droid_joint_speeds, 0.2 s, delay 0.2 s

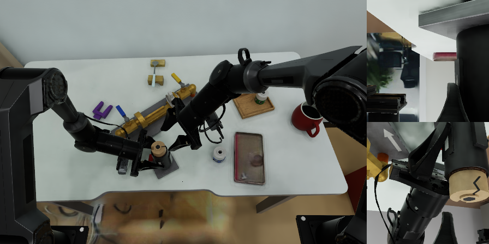R joints 34 118 -69 58 49 61, 246 47 182, -22 63 -74, -94 -33 0, 57. L joints -4 145 -49 -89 63 4, 236 86 60, -13 -88 -46, 99 -13 -1, 50. Camera -10 0 728, 48 2 -87, -3 -100 -3

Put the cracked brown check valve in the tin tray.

[-0.02, 0.01, 0.00, 0.00, 0.02, -0.01, 0.42, 0.00, 0.00, 0.00, 0.00, 0.00, 0.00, 0.90]
